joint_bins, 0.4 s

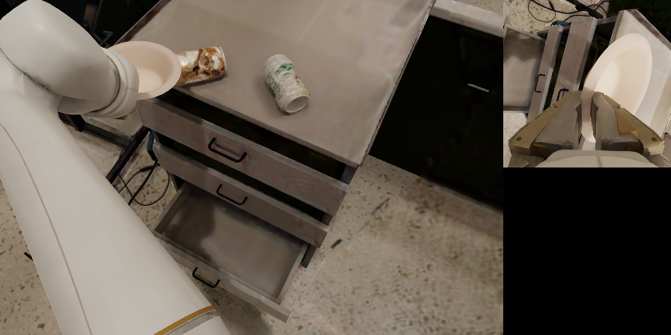R joints 10 6 49 81 -29 66 -44, 546 134 882, 53 27 -80, 77 25 59, 2. Camera 279 -222 1330, 45 23 -86, 45 -89 0

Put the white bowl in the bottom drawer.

123 98 144 173 113 124 182 1
